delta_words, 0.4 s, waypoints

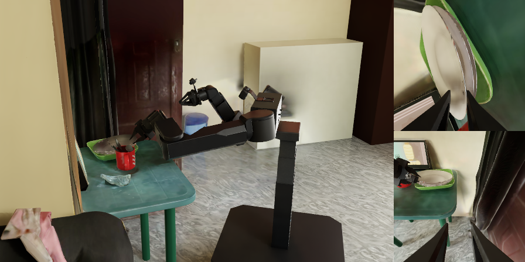R -79 635 2177, -91 28 -31, -32 -1 95, 31. L -302 734 1882, -72 69 14, 66 73 -17, 21. Base. Camera 813, 0 34 94, 100 0 0

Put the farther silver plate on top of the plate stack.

R right 0 close 1 L right 40 up 30 near 6 cw 1 tipright 1 open 5
